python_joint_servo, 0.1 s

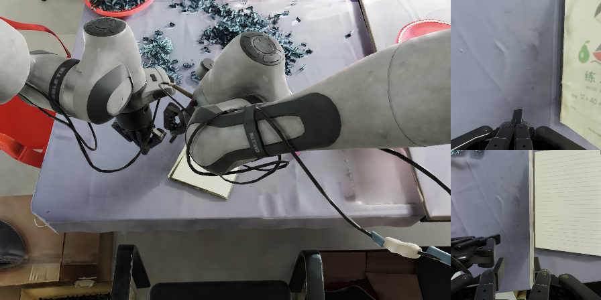R joints 19 31 21 -110 7 161 53, 521 103 141, 14 40 -91, -33 -85 -42, 40. L joints -10 29 -11 -117 4 145 0, 558 199 57, -3 -6 -100, -36 -93 6, 1. Camera 19 13 871, 55 0 -83, 2 -100 2
right.servo_j([0.338, 0.548, 0.364, -1.917, 0.122, 2.802, 0.921])
right.gripper.move(0.040)
left.servo_j([-0.180, 0.513, -0.200, -2.041, 0.067, 2.527, -0.002])
left.gripper.move(0.001)

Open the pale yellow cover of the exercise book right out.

right.servo_j([0.335, 0.545, 0.366, -1.928, 0.124, 2.808, 0.918])
left.servo_j([-0.181, 0.521, -0.198, -2.034, 0.069, 2.534, -0.005])
left.gripper.move(0.000)
